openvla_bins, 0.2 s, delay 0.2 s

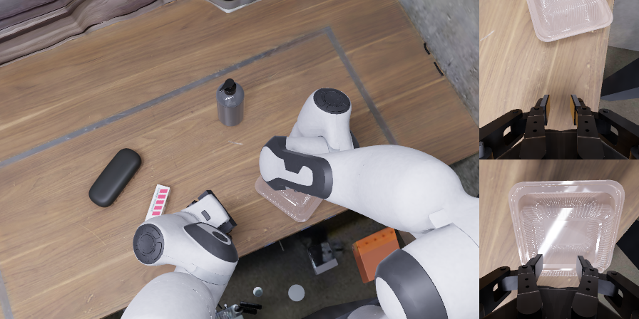R 120 47 1221, -15 47 87, 76 61 -21, 43. L -42 148 1184, 35 1 94, 60 77 -23, 27. Camera 1273, 0 -30 -95

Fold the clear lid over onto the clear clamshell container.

128 128 128 128 128 128 130 128 128 128 128 128 128 80
